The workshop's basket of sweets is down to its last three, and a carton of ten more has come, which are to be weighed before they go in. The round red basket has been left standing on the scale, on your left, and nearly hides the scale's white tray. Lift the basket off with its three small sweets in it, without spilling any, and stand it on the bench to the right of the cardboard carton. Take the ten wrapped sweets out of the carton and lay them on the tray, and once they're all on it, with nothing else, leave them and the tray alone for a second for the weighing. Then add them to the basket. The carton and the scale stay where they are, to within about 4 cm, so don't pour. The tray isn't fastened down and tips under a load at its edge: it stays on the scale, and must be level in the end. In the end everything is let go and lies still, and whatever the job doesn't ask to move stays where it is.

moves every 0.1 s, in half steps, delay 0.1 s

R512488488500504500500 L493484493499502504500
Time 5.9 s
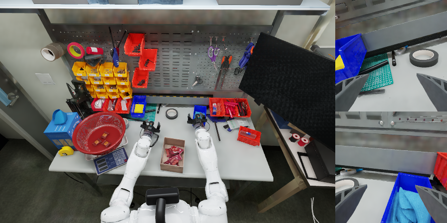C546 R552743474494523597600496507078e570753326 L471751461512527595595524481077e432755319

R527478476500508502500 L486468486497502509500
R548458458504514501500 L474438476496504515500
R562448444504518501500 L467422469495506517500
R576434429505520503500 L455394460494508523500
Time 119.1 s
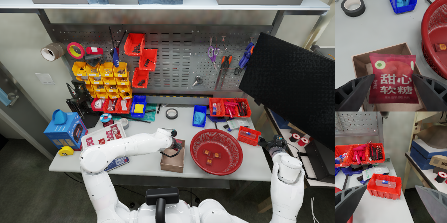C546 R651711395523547585597500474078e613717266 L519739397524587543587500450058e431651332

L650498478502530500490e582538548
L649500479502528498490e584550548
L654506474499528496490
L643524480500526498490
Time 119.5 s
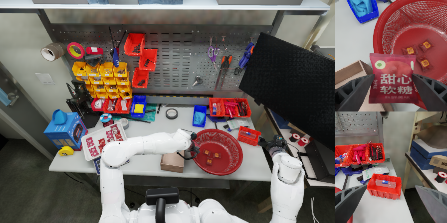C546 R651711395523547585597500474078e613717266 L548740392533587536574500433058e449658339

L634536487502522498490
L597570501502514498490
L570594507500508500490e560584523
L535604517e538586524
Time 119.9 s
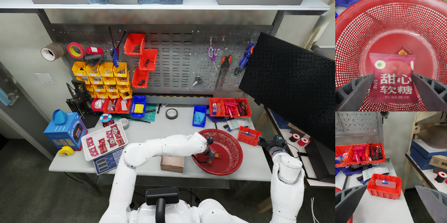C546 R651711395523547585597500474078e613717266 L569753391537587533565501424058e465669343

L526598512
L512574512
L504554510
L501524508e497526507
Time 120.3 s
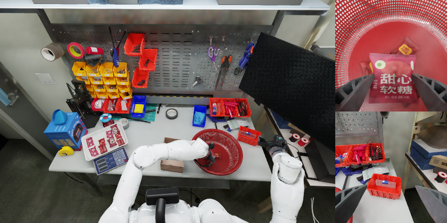C546 R651711395523547585597500474078e613717266 L572769392537587532565500424058e470680346

L501506506e495516505
L503494506
L499494508
L500494510
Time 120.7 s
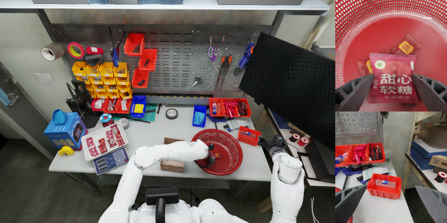C546 R651711395523547585597500474078e613717266 L572770392537587532565500424058e470683346

L499496508
L501498504
hold
hold
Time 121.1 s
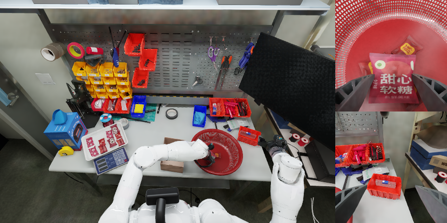C546 R651711395523547585597500474078e613717266 L572770392537587532565500424058e470683346

hold
L500498500500500500516
L500498500500500500516
L498480498500500500513
L493462495
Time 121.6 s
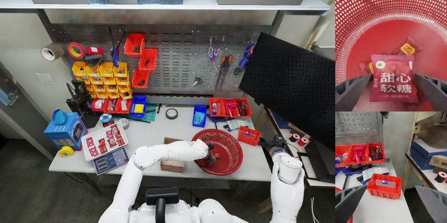C546 R651711395523547585597500474078e613717266 L572768393537587533566500424072e469681347

L484430490e468472503
L478410489e460464502
L454394493500494498500
L429390497500488498500
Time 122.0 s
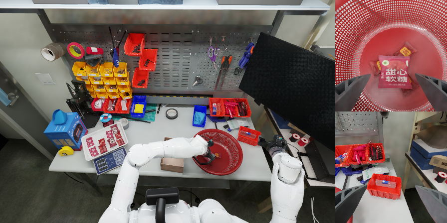C546 R651711395523547585597500474078e613717266 L566753391537587533567500426072e461675346

L395412512502482500500
L376438520502478502500
L362470526500474502500
L359488528498472502500
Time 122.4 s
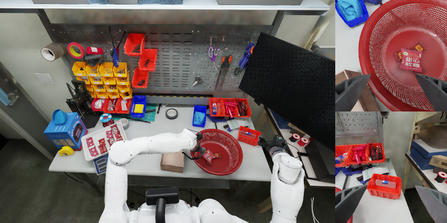C546 R651711395523547585597500474078e613717266 L543739394531587538578500437072e443666344

L355500529498472502500e397506486
L357498531498472502500e398516482
L360500526496472499500
L361500528498472498500
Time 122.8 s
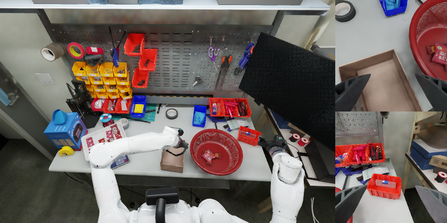C546 R651711395523547585597500474078e613717266 L514738401522588543589500454072e424666339

L357502529498472500500
L359500528496472503500
L357500529496472503500e427526463
L357500529498472500500e431532460
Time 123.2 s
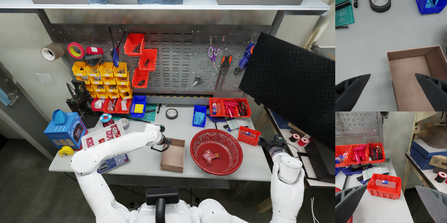C546 R651711395523547585597500474078e613717266 L485738407512589545596501473072e408668332

L361502528498472498500
L361500528498472500500
L357500531498470500500
L355498531498470498500
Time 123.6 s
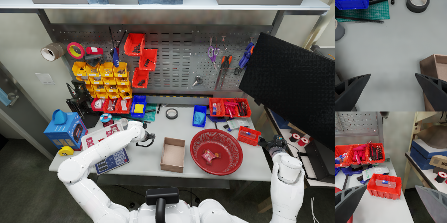C546 R651711395523547585597500474078e613717266 L457737413503589546600500493072e397673324

L355500531496470499500
L355500531498470500500
L355498531498470500500
L355500529498470500500
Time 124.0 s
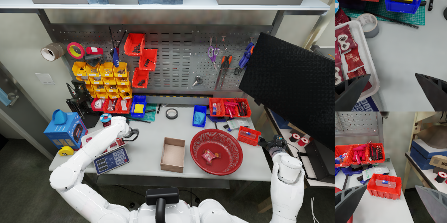C546 R651711395523547585597500474078e613717266 L428737420494590544599500513072e392676319

L357502529498472500500e489520496
L362504526496472499500e494520503
L384502522497476496500
L402500521498480498500
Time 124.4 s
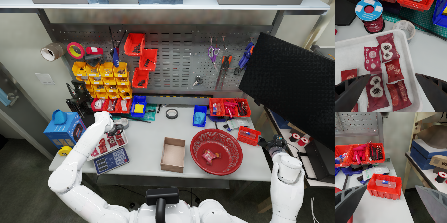C546 R651711395523547585597500474078e613717266 L401737425486590541595500532072e390678318

L434500516498486498500
L453500511500490500500
L481502505
L496504501
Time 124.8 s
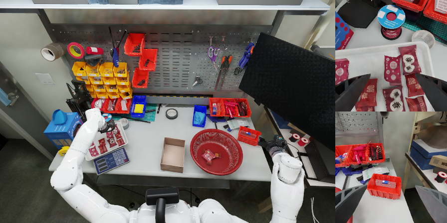C546 R651711395523547585597500474078e613717266 L390736427483590540592500539072e391679320

L502504500
hold
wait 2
L499514506498500500479
L498528512498500500479
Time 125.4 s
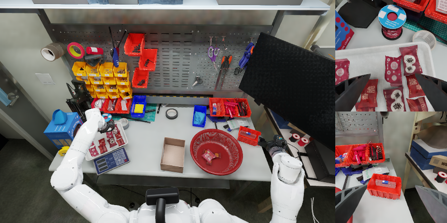C546 R651711395523547585597500474078e613717266 L390737428483590539592500539064e391680320

L497550517500500500488
L493564519
L496566511
L499562504
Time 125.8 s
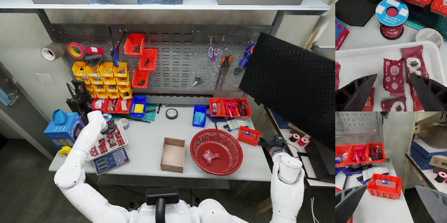C546 R651711395523547585597500474078e613717266 L389748431483590540592500539052e392683322

L502546500
L502536498
L500518498e502494502
L500508498e504490501
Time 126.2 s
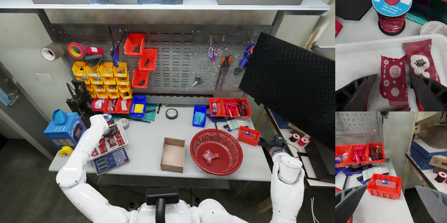C546 R651711395523547585597500474078e613717266 L389754432484590540592499539052e391685323

L500504498
L502504498
L502504498
L502504498
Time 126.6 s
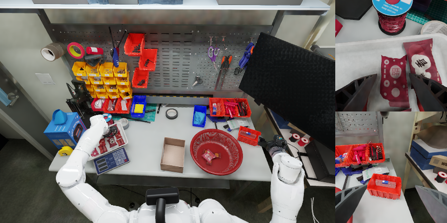C546 R651711395523547585597500474078e613717266 L389754432483590540592500539052e392684323

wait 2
L500502498498502500460
L500502498498502500460
L498502498498500500461
L496502499498498500463
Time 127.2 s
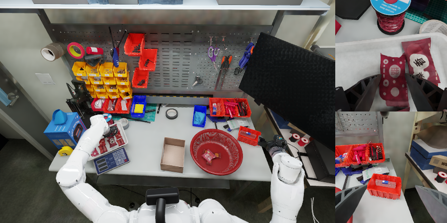C546 R651711395523547585597500474078e613717266 L390754432484591539592500538038e392684323

L496502499500500500463
L496502499500500500463
hold
hold
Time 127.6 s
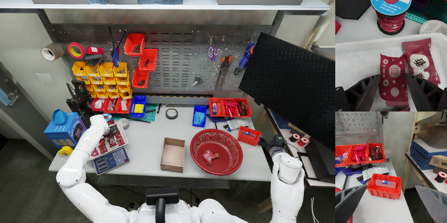C546 R651711395523547585597500474078e613717266 L389754432484590539592499538037e392684323

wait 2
L499480496502500502490
L499460494
L519426495509504503490
L535402492513506504490
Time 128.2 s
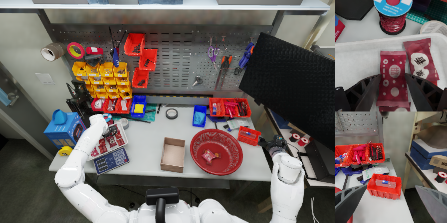C546 R651711395523547585597500474078e613717266 L390749429482590540592501538037e391682320

L581410485514516502490
L612430478512522500490
L637464472506528499490
L644482473504530499490
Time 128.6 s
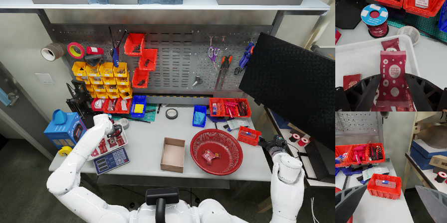C546 R651711395523547585597500474078e613717266 L409737425487587547597500526037e389678316

L648492473502530500490
L650492473502532500490
L650492473502532500490
L650494473502530500490
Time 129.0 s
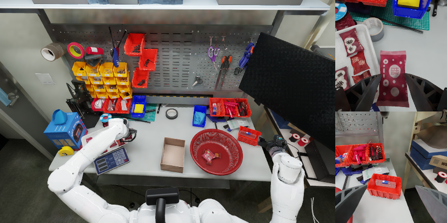C546 R651711395523547585597500474078e613717266 L438738418497587549600500506037e392676319

L652494472502530500490
L651494470502532500490
L651494470502532500490e544498548
L651496468502530500490e550502551
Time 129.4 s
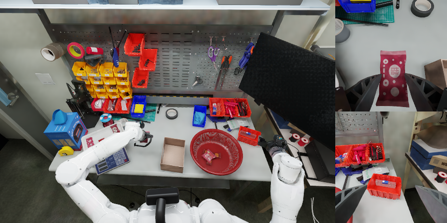C546 R651711395523547585597500474078e613717266 L467738412507587549599500485037e399673327

L653498468502530498490
L653498468502530500490
L651496468502530500490
L651496470500530498490
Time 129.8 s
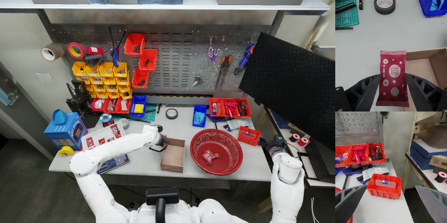C546 R651711395523547585597500474078e613717266 L497739405517587546594501465037e412673337

L649496471500530498490e584510548
L649496471502530498490e590514545
L653498468502530498490
L651498466500530498490
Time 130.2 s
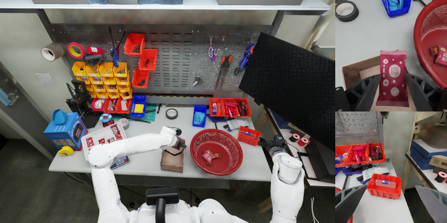C546 R651711395523547585597500474078e613717266 L526740400526587542585500447037e430674345

L651496466500530498490
L649496469502530498490
L645512471500528498490
L637526472500526498490
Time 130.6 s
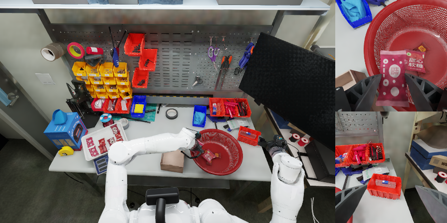C546 R651711395523547585597500474078e613717266 L555741393534587536572500430037e450677348

L605560484500518500490
L575586490498510500490
L538600500
L521596503
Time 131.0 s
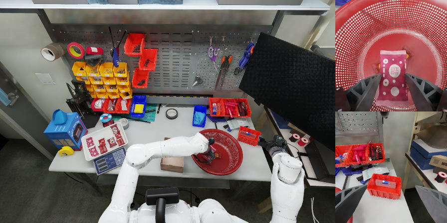C546 R651711395523547585597500474078e613717266 L571756391537587533565501424037e464685349

L509572505
L504552499
L504522499e502500500
L502506500e500492500
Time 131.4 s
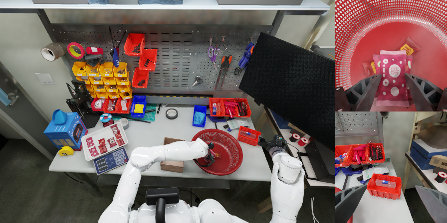C546 R651711395523547585597500474078e613717266 L571768392537587532566500424037e467691349

L503492504
L505492503
L504494501
L504494501
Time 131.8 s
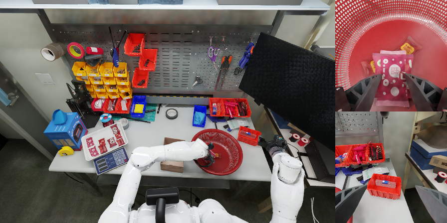C546 R651711395523547585597500474078e613717266 L571768392537587532566500424037e467691349

L502496500
L502496500
hold
hold
hold
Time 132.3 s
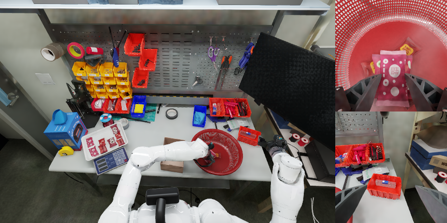C546 R651711395523547585597500474078e613717266 L572767392537587532565500424037e467690349

hold
L500500500500500500516
L500500500500500500516
L495480497500500500514
L493460495
L481428495
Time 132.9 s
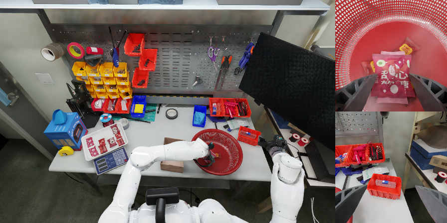C546 R651711395523547585597500474078e613717266 L571764391537587532565500424052e465688349

L470410492502498498500
L441398495502490498500
L414398495500486500500e422422492
L384420508502480500500e401432487
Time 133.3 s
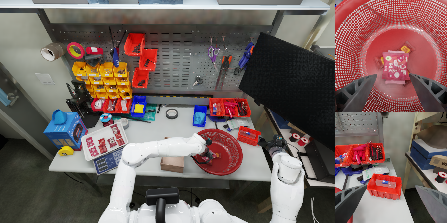C546 R651711395523547585597500474078e613717266 L560746389536588533570498428052e454678348

L365446517502476502500
L353478517500474502500
L353492519500472502500
L351500517498472502500
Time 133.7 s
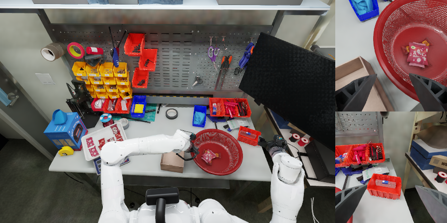C546 R651711395523547585597500474078e613717266 L532739392528587539582500442052e433671344

L353498517498472502500
L351498517498470500500e395520462
L353500515498470500500e400528457
L356502512496472499500
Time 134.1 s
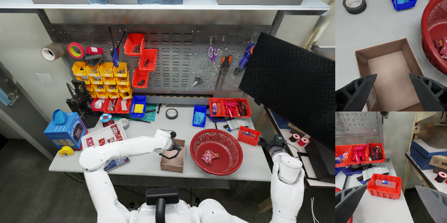C546 R651711395523547585597500474078e613717266 L502738396519588544592501460052e413672337

L356500512498472498500
L351500515498470500500
L351500515496470501500
L353500515498472500500
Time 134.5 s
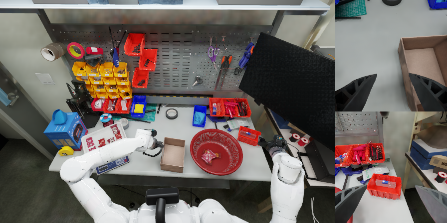C546 R651711395523547585597500474078e613717266 L473738399510589545598500478052e397676325

L353500515498470500500
L352502513498470500500
L353500515498470498500
L349500516498470498500
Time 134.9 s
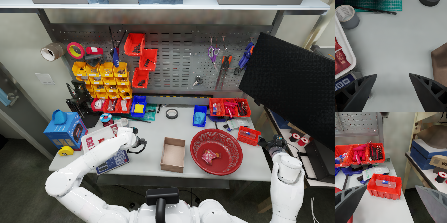C546 R651711395523547585597500474078e613717266 L444737402501589545600500498052e387679313

L349500518498470498500
L351500515496470499500
L351500515496468499500
L353500515498470498500
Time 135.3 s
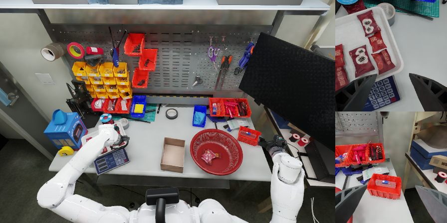C546 R651711395523547585597500474078e613717266 L414737405492590543598500518052e382683305

L354500513498470500500
L376502509498474498500
L396504508498478498500
L426504506498484498500
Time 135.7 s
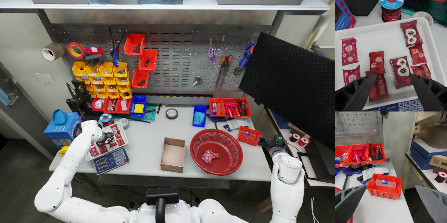C546 R651711395523547585597500474078e613717266 L389736408485590540594500535052e381684302

L446506504498490498500
L474504502e502488498
L492504499e501488496
hold
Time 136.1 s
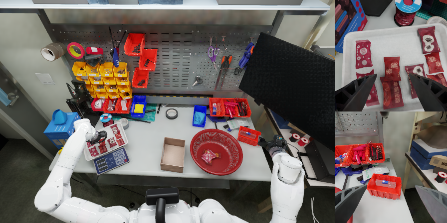C546 R651711395523547585597500474078e613717266 L382737408484591538592500538052e381683302

hold
hold
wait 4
L497514507
L496528513500498500500
